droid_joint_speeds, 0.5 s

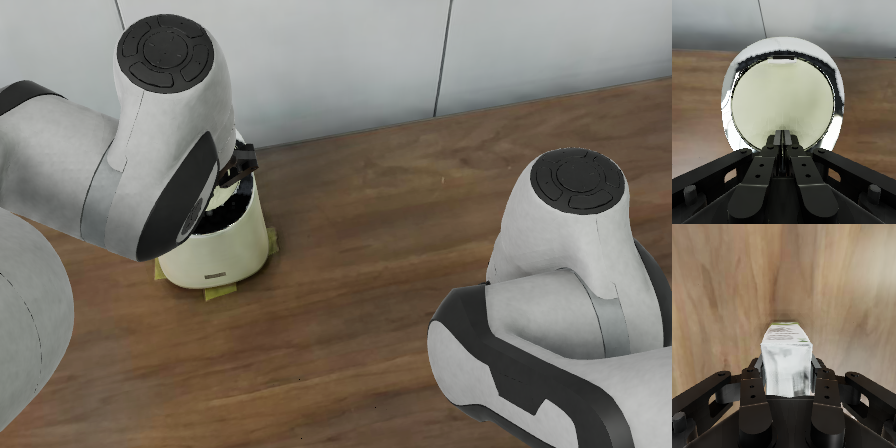R joints 2 -24 0 -165 0 140 46, 340 -244 82, 0 0 -100, -100 0 0, 37. L joints 14 5 -36 -126 15 143 -80, 554 38 157, 26 1 -97, 4 -100 0, 2. Camera 5 10 1006, 49 -11 -87, -21 -98 0

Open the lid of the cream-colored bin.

[0.00, 0.00, 0.00, 0.00, 0.00, 0.00, 0.00, 0.09, 0.00, -0.16, -0.01, -0.06, -0.14, -0.06, 0.08, 0.51]
